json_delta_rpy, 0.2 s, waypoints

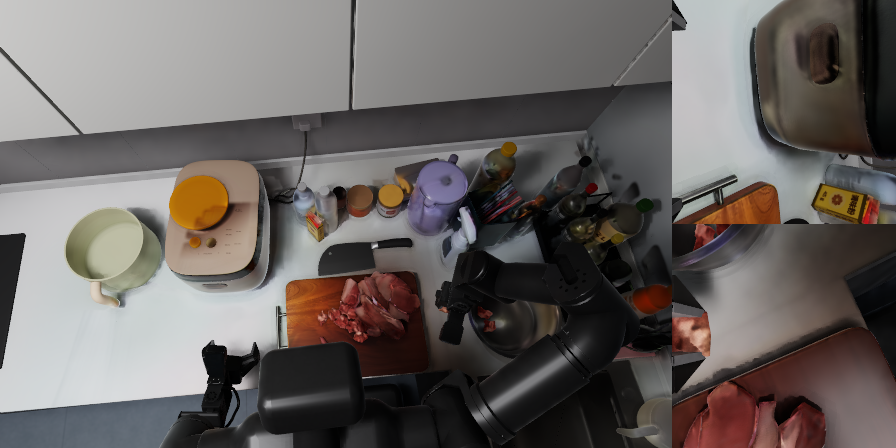R 285 -355 139, 0 0 -100, 41 91 0, 26. L 256 229 110, 81 -12 -57, -15 -99 -1, 107. Camera 65 -45 1342, 38 -3 -93, -10 -99 -1

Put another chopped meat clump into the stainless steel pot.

{"right": {"position": {"x": 4.7, "y": -38.1, "z": 0.9}, "rotation": {"roll": -0.2, "pitch": -0.3, "yaw": -0.3}, "grip": 0.22}}
